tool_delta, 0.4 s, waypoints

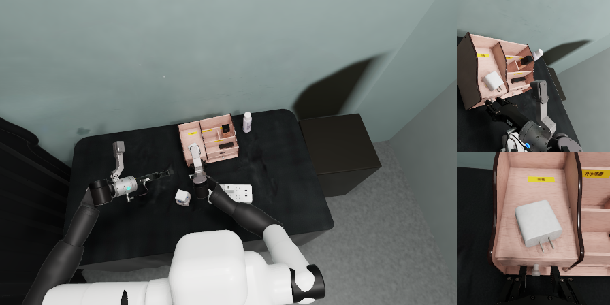R -178 1175 531, -18 65 74, 97 -1 24, 34. L -270 956 388, 69 53 49, 68 -70 -21, 62. Camera 1240, -2 89 45, 100 2 0

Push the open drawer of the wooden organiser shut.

R506499504500501500499 L500500500500500500501
